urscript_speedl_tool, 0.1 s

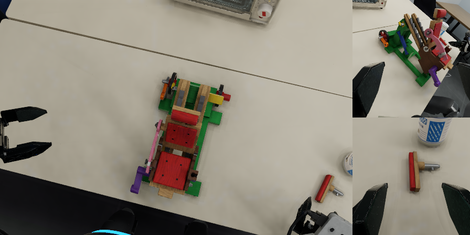R 316 757 -1, 45 50 74, 85 2 -53, 57. L -241 589 139, 93 24 26, 35 -46 -82, 81. Camera 808, 0 97 26, 100 0 0

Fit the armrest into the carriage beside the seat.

speedl(in_tool([-0.007, 0.000, 0.003, -0.01, -0.02, -0.01]), a=5) # right
rq_move(74) # right
speedl(in_tool([0.000, 0.000, 0.000, 0.00, 0.00, 0.00]), a=5) # left
rq_move(0) # left
